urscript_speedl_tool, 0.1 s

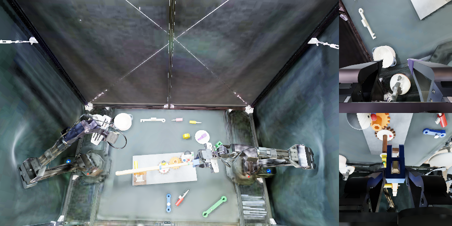R 163 1019 216, -72 68 -12, 16 -1 -99, 28. L -301 987 375, 26 94 24, -42 33 -84, 43. Camera 1256, 2 90 45, 100 -2 0

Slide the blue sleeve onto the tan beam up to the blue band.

speedl(in_tool([-0.014, -0.001, 0.015, 0.00, 0.00, 0.00]), a=5) # right
rq_move(156) # right
speedl(in_tool([-0.005, -0.001, 0.000, 0.00, 0.00, 0.00]), a=5) # left
rq_move(69) # left
